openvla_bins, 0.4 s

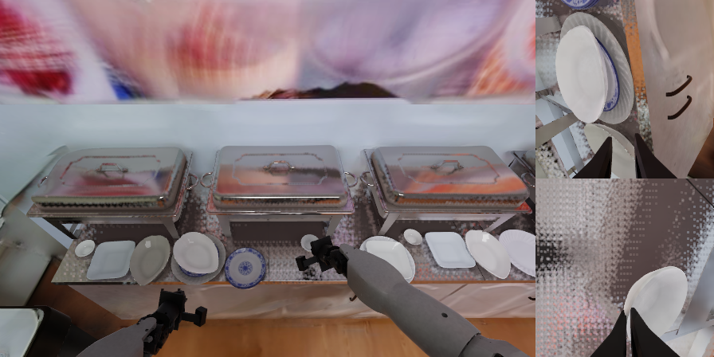R 171 261 960, -24 15 96, -30 -95 7, 3. L -273 369 831, 3 -2 100, -17 99 3, 18. Base. Camera 980, 0 -66 -75

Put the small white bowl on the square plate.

216 134 121 130 138 141 0 128 128 128 128 128 128 54 128 128 128
